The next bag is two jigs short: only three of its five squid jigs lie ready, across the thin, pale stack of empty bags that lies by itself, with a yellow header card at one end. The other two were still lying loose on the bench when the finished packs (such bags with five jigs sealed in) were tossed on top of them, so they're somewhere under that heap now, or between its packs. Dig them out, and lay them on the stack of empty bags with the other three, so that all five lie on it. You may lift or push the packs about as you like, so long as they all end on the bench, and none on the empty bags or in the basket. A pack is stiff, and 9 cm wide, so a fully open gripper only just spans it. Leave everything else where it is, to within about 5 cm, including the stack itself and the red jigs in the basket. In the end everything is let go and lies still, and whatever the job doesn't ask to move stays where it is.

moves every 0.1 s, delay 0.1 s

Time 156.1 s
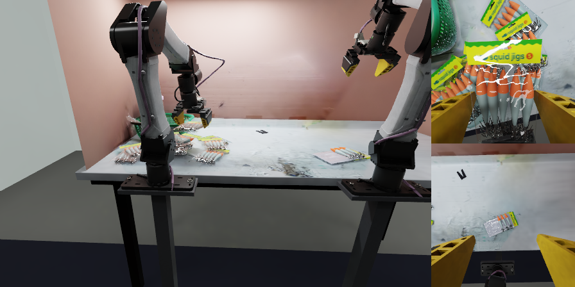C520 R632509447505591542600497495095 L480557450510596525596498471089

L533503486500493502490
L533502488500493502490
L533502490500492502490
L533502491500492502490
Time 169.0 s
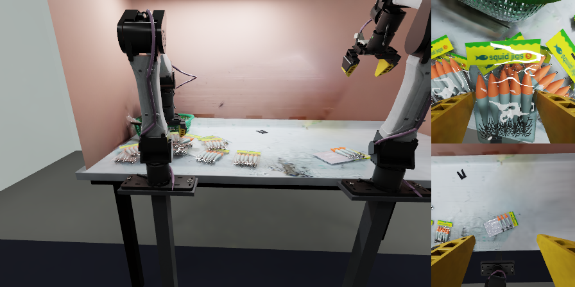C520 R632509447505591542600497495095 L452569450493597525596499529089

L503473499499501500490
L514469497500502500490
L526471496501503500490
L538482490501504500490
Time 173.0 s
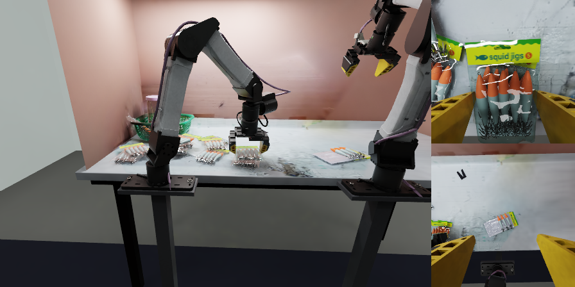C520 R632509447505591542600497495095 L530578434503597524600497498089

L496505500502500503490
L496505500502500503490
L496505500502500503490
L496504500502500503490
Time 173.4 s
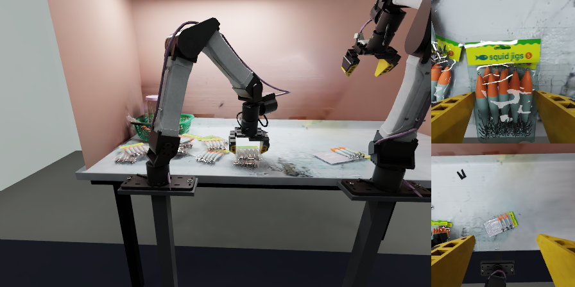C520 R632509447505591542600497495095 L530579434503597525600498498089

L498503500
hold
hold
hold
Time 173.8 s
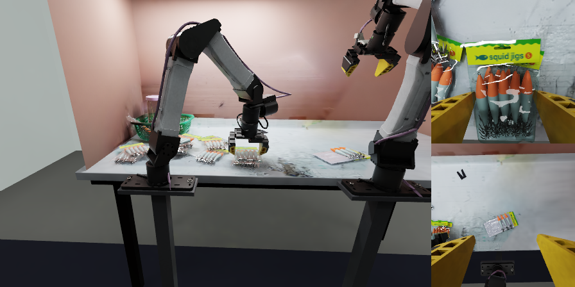C520 R632509447505591542600497495095 L530580434501596526600500497089

hold
hold
L500499499499500500514
L500498499499500500506
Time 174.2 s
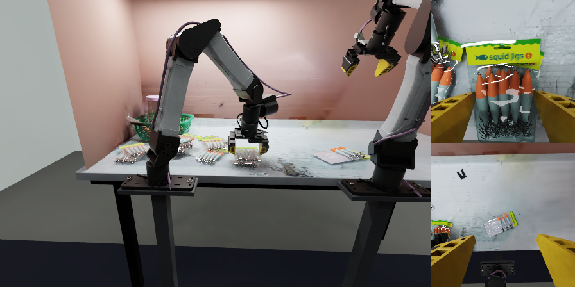C520 R632509447505591542600497495095 L530580434501596527600500497089

L500488499499500500505
L500478499
L501464500500501500500
L502453501501503499500
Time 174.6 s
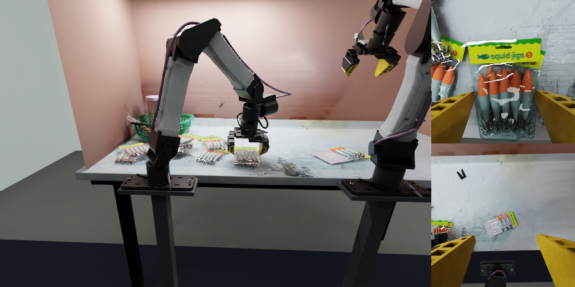C520 R632509447505591542600497495095 L529579434499597526600502497093

L492450504501506500500
L481453506501508501500
L467466508501510503500
L459476512500511504500
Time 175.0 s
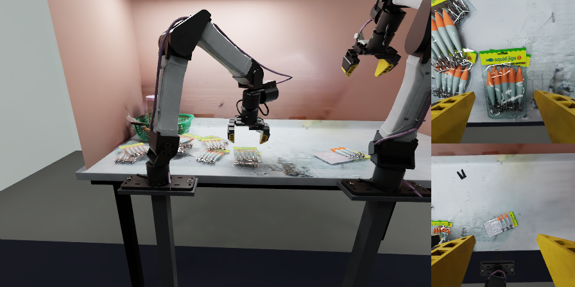C520 R632509447505591542600497495095 L528567436501596527600501493093

L456485512500512504500
L455490511500513505500
L458492510500514504500
L460491511500515503500
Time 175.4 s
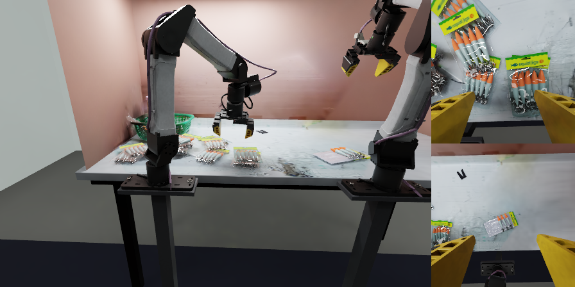C520 R632509447505591542600497495095 L514563441499596528599506485093

L461490511501515502500
L463491511501516501500
L465491511501516501500
L467491513501516500500
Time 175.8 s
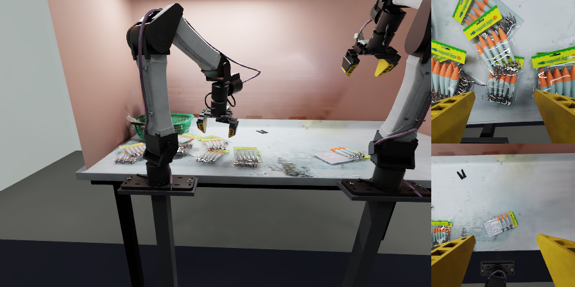C520 R632509447505591542600497495095 L499562445496596528596511476093

L468491514501517500500
L467491514501517499500
L468491513502517499500
L468491513502517499500
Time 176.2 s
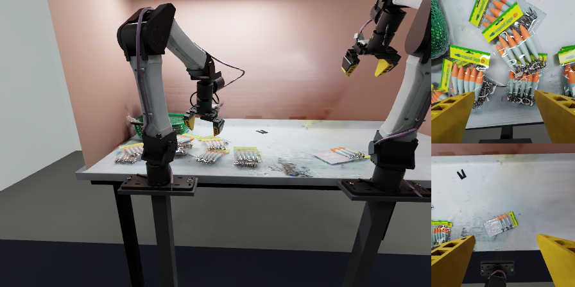C520 R632509447505591542600497495095 L486561449495596527593514467093

L482492509502515498500
L485492510503514498500
L486493509503513498500
L485492510503512498500
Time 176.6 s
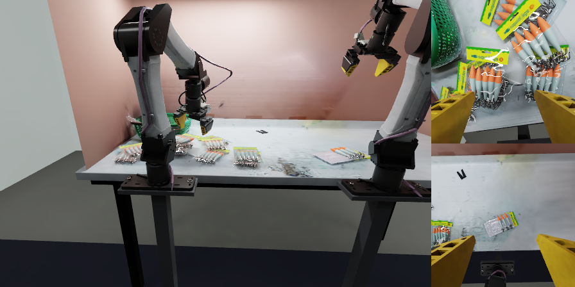C520 R632509447505591542600497495095 L476561452495596527589517457093

L490492508503509497500
L494491508504509497500
L495491508504508496500
L494491508504506496500
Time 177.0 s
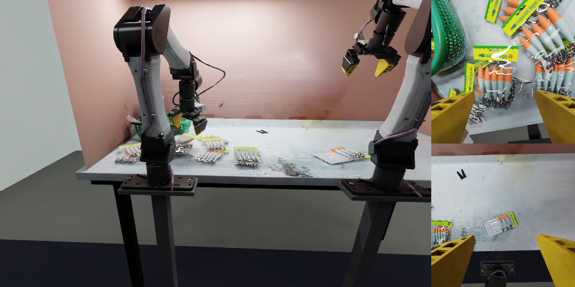C520 R632509447505591542600497495095 L471561454495596527586518452093

L494491508504505496500
L497491508504505496500
L497491508504505496500
L497490508504505496500
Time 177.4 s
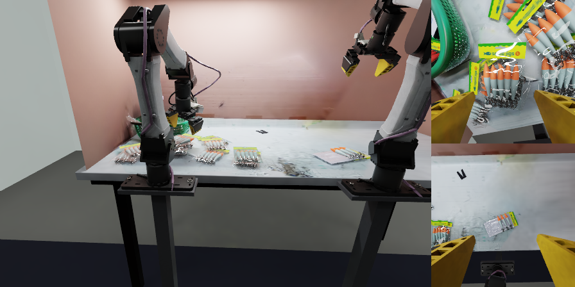C520 R632509447505591542600497495095 L467561455495596527584518450093

L498490508504504496500
L501490508504504495500
L504490508504503495500
L505490508505503495500
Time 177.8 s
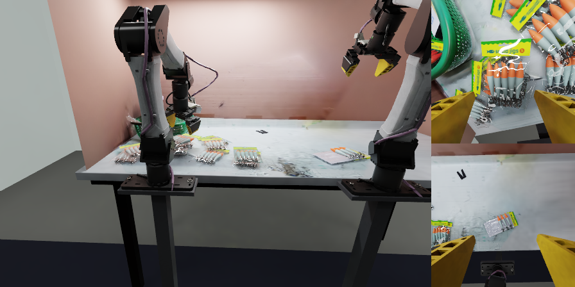C520 R632509447505591542600497495095 L465561455496596527583518448093

L505490508505502495500
L505490508505502495500
L505490507504502495500
L505490506504502496500
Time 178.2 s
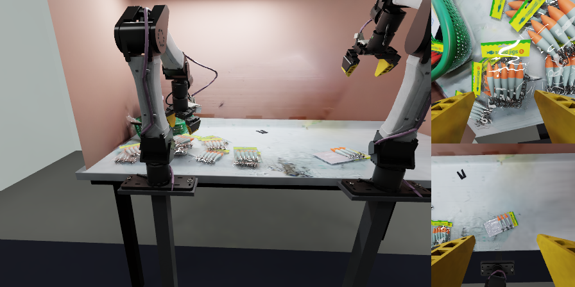C520 R632509447505591542600497495095 L466561456498596527583517447093

L504491506504501497500
L503493505503500499500
L501496503
hold
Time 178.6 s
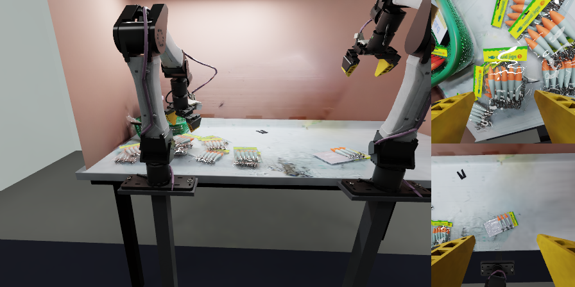C520 R632509447505591542600497495095 L467558457500595531583517447093

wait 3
L500509499
L500517499500500500500
L500525499
L500532496
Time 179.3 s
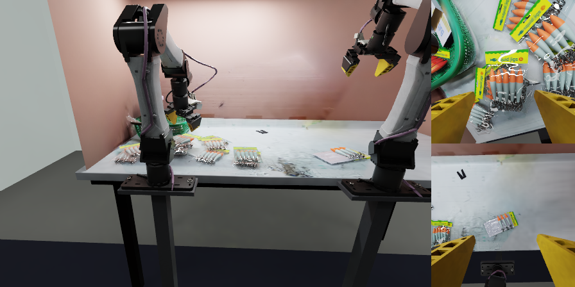C520 R632509447505591542600497495095 L467559458500595532583518447093

L500526497
L500523498
L500520499
L499520498
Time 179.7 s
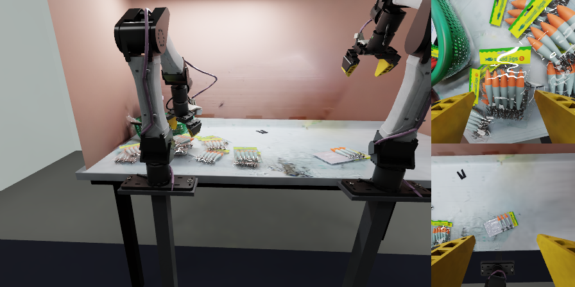C520 R632509447505591542600497495095 L467564458501594533583518447093

L497520497496501500500
L496517497496501499500
L496516497495501498500
L496515497494501496500
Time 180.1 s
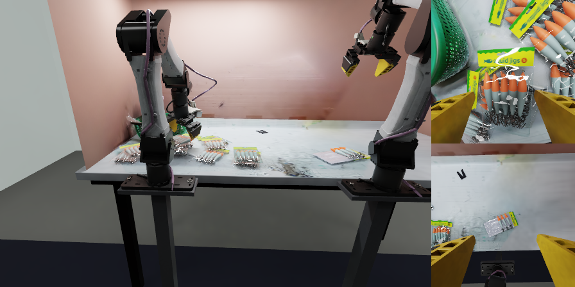C520 R632509447505591542600497495095 L466567459501595533583517448093

L497515496493501495500
L499513497493502493500
L500510498493502492500
L501509498493502491500
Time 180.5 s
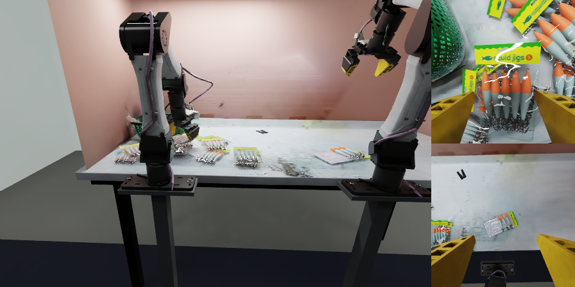C520 R632509447505591542600497495095 L465570459505596529584511448093

L501510496492502491500
L502509494493502493500
L503508494494502495500
L503507493495502497500
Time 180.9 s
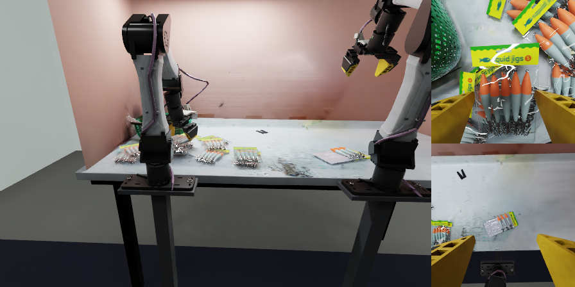C520 R632509447505591542600497495095 L464571460513596525585503447093

L503506493495502498500
L502506493495502498500
L501507493496502499500
L501506494496501499500
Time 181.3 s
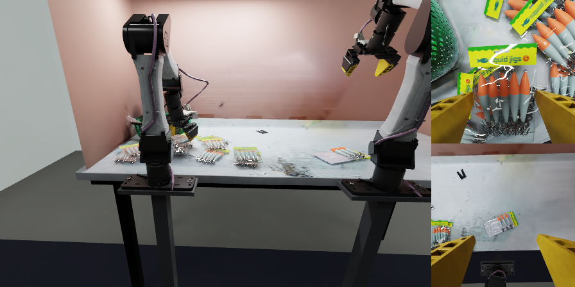C520 R632509447505591542600497495095 L465572460514596524584501446093

L501504495
L501503496
L501502497
L500501498
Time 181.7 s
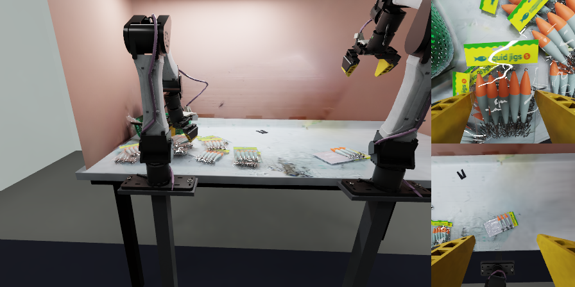C520 R632509447505591542600497495095 L465573459515597522584500446093

hold
hold
hold
hold
L500500500500500500460
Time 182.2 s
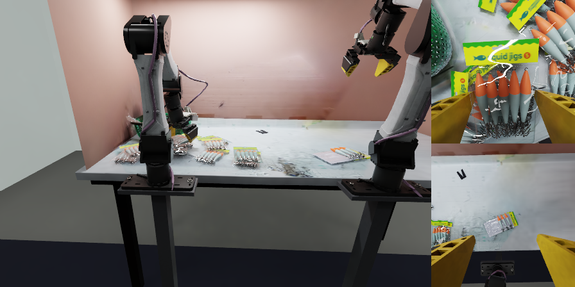C520 R632509447505591542600497495095 L465573459515597521584499446093

L500500500500500500460
L500500500500500500460
L500500500500500500460
L500500500500500500460
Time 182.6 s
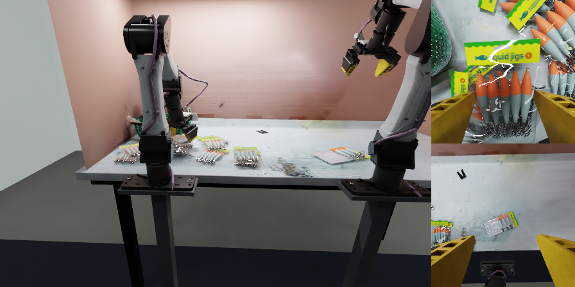C520 R632509447505591542600497495095 L465573459515597521584499446089

L503487501500497500490
L505473501500494500490
L518471505501488500490
L530473509503483501490
